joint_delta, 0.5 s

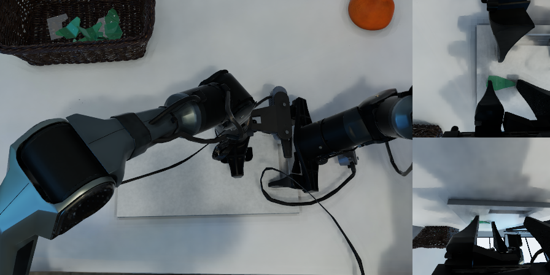R joints 14 114 -44 74 43 35, 254 -89 26, -6 66 -75, -100 -9 0, 95. L joints -50 125 -83 2 47 34, 283 -23 24, 7 -8 -99, -99 -10 -6, 54. Camera 4 -4 851, 32 4 -95, 3 -100 -3

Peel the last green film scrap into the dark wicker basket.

R499521514482457518499 L496492469498548500457
